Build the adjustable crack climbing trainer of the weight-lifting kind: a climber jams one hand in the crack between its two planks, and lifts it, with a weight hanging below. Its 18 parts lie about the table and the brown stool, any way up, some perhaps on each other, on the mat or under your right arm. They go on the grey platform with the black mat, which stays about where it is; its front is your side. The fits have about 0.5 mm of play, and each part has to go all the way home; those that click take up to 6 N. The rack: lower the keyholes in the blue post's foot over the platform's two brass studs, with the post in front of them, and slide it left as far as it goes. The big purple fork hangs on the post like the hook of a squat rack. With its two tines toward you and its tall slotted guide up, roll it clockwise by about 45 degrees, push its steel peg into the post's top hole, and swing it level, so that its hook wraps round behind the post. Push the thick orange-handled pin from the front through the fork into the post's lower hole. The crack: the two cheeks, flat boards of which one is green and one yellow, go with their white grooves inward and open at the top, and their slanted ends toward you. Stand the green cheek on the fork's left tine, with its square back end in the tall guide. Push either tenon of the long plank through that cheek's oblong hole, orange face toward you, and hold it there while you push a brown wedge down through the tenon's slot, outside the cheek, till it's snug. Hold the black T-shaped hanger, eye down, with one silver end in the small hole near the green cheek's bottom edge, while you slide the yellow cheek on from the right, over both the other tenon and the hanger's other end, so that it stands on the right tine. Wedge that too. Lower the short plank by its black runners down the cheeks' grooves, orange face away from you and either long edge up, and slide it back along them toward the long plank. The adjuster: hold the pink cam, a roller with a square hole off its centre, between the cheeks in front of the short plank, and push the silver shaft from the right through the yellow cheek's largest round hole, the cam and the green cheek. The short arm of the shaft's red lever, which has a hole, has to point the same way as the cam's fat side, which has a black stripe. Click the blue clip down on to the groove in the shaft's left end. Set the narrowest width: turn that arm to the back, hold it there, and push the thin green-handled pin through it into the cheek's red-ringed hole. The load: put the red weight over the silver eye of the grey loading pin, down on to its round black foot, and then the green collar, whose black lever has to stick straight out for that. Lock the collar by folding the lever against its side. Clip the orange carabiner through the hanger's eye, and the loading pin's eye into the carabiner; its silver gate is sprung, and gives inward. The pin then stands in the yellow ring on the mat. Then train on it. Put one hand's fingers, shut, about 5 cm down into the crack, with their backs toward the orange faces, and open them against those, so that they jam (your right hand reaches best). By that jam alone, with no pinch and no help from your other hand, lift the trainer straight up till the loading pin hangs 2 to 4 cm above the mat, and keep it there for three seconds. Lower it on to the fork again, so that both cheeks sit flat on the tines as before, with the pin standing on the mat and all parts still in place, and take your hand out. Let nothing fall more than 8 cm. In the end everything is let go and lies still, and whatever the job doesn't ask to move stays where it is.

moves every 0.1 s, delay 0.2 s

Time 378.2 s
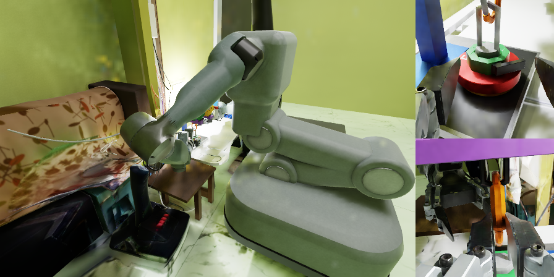C527 R483610511450504414414500550011e598584537 L481621499513518597599500487059e467550355

L502495499
L502496501
L502496501
L502496501
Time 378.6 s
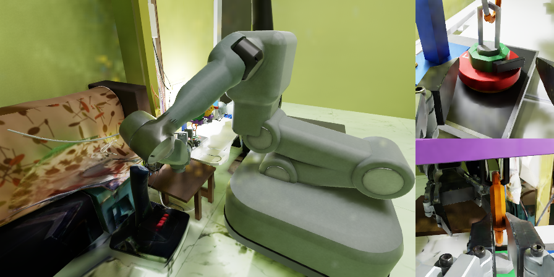C527 R483610511450504414414500550011e598584537 L480620497513518598599500487060e467549354

L502496501
L502496501
L502496501
L502497501
L501498500
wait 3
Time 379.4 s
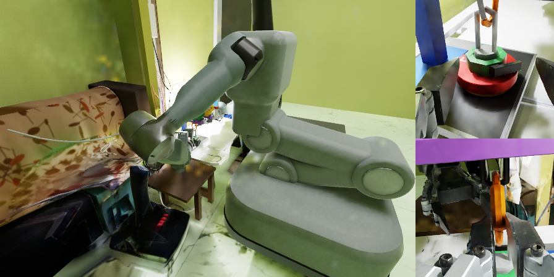C527 R483610511450504414414500550011e598584537 L481619498514517598599500486060e467548353

hold
R500500500500500500514 L501490489501497499540
R500500500500500500514 L502480478501495499540
R500500500501500500512 L504481477501496499532
R502500504 L506479479501496499513
R505499507 L506478475501495499500
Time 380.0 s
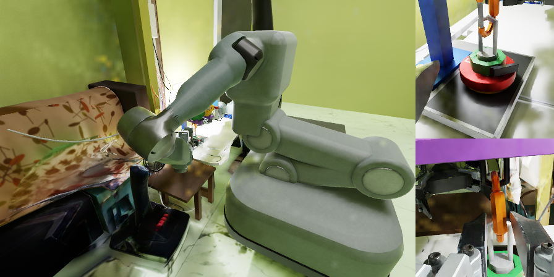C527 R483610511450504414414500550022e598584537 L481615492509516598600500491094e469544348

R505500508 L506480477501495498500e514481479
R508501512 L506480478501495498500e515481481
R510500517 L504477476502495499500
R510501517 L503480478501495499500
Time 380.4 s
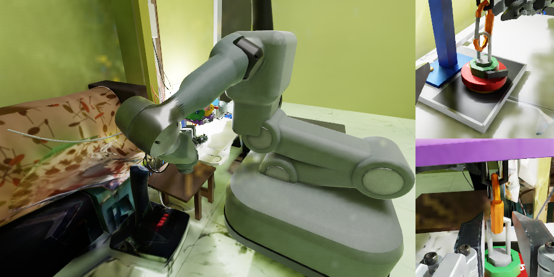C527 R485609514450504414414500551023e599582540 L483607482503515599600498497101e474535340

R511501518 L503490490
R514501521 L503497498
R523497518505500496477
R531493510509500493477
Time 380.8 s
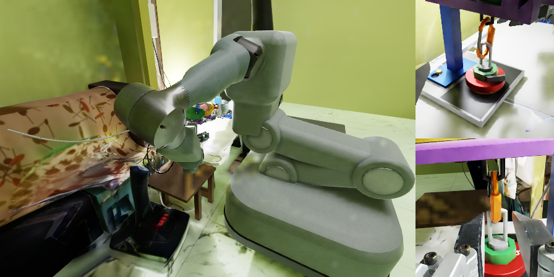C527 R489608522449504414414499551023e603576547 L483601476498514599600498503101e477528335

R534487505511500493486e539475503
R532484503513500493500e540468503
R530479502515500492500
R520485500511499495500
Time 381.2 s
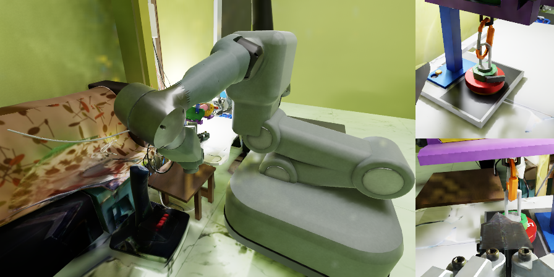C527 R501606527450520416414501551000e615564553 L484601476498514599600497503101e477528335

R514483495511498495500
R515481496514500491500
R512470496517499491500e517433522
R509469492517499491500e511441517
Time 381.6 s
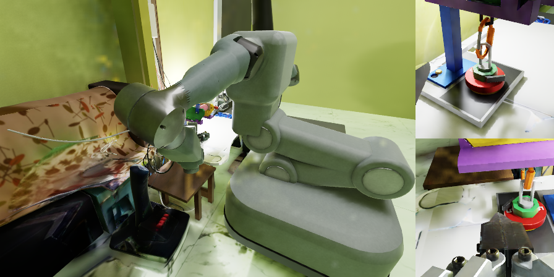C527 R509600528452540422415501552000e626548558 L484601476498514599600497503101e477528335

R504466490517498491500
R501464489517499491500 Le505503498
R499476492511499495500 Le505503497
R497477492510498496500e491479512
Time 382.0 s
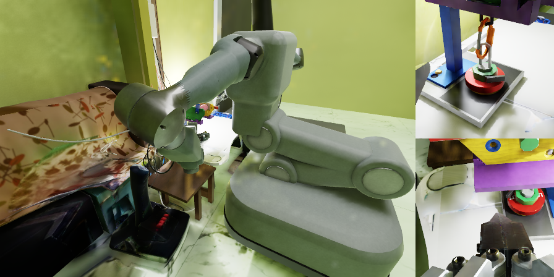C527 R511587527460564434415501553000e629528564 L484601476498514599600497503101e477528335

R496472493514500492500
R496477494511499496500
R492480491511499496500
R487476491514500492500e459438526
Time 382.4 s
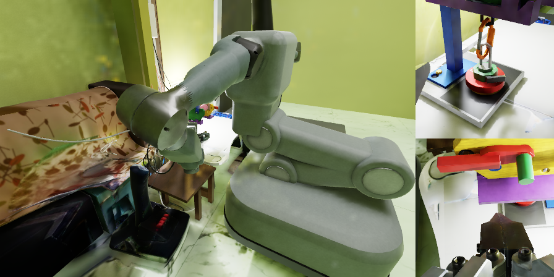C527 R510577525467577446415500552000e624517570 L484601476497514599600497503101e478529335

R480474487518498491500
R475480486517499491500
R483489491512499494500
R480498494511500496500
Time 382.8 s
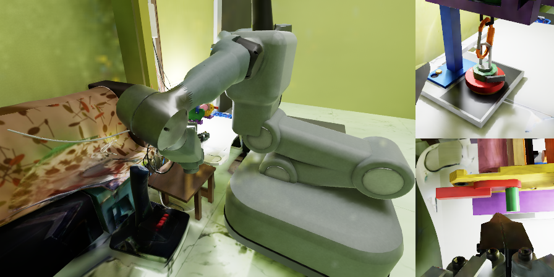C527 R504568520476589462415500553000e607493577 L484601476498514599600497503101e478529335

R474504489510501494500
R472505488512499494500
R481503494508499497500e456457473
R485504495505500498500e467470477
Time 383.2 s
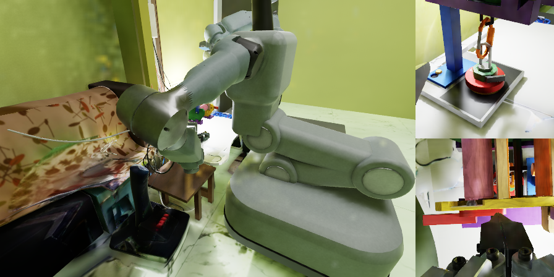C527 R494566515484596476415499552000e583464572 L484601476498514599600497503101e478529335

R484506496504501498500
R484506495504500498500
R487505495503500498500e473481477
R490504496503500499500e477478473
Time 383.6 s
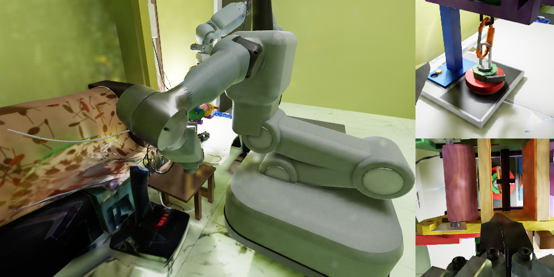C527 R488568512488598483415498552000e567451563 L484601476498514599600497503101e478529335

R491503500504500499500 Le505503498
R493502499 Le505503498
R494502498e488486479
R495502498501500499500e487482473
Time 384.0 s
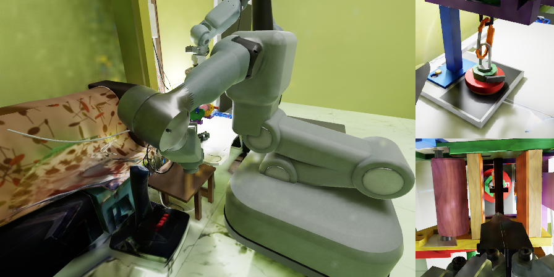C527 R484570510490599487415498552000e558444555 L484601476498514599600497503101e479529334

R494502502503500499500
R494502500
R496501499e492487477
Re495487478
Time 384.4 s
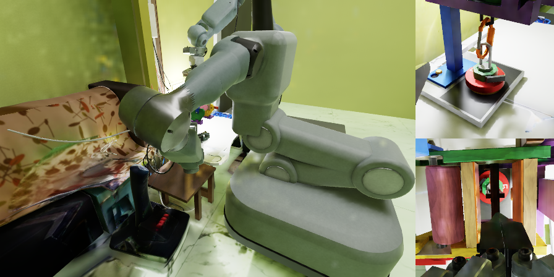C527 R482571509491599488414498552000e554440547 L483601476498514599600497503101e480529334

R500500504
hold
hold
hold
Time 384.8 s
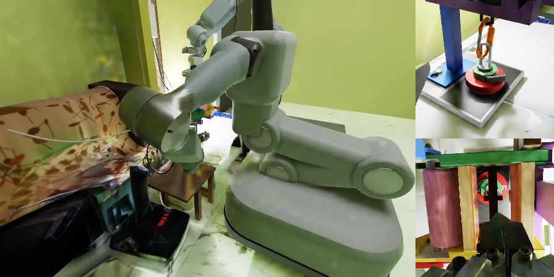C527 R481571509491599488414498552000e552437542 L484601476498514599600497503101e480529334

R500507500
R500513499501501500500
R502517498e485500491
R503518498e485500491
R502517501
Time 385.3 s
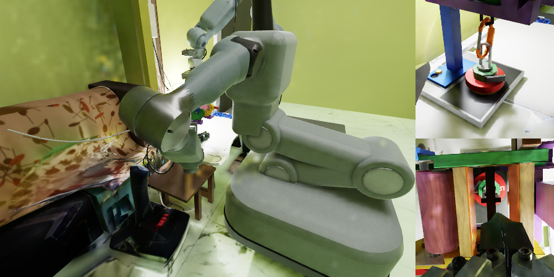C527 R481574509490599489415497553000e550438542 L484601476498514599600497503101e480529334

R502516500
R502515500
R502515499
R502510499
